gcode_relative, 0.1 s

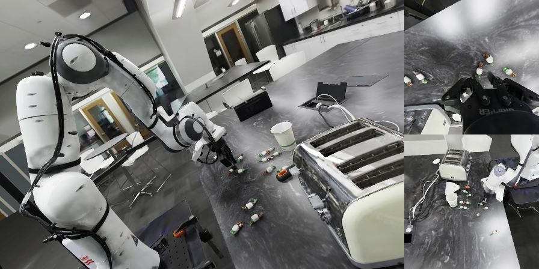R 471 232 52, 16 -5 -99, 45 89 3, 42. Camera 309 -533 512, 13 94 -31, 84 -27 -47

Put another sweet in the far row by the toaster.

G91 G1 X-0.3 Y0.2 Z0.0 A0.0 B0.0 C0.0 S42.2
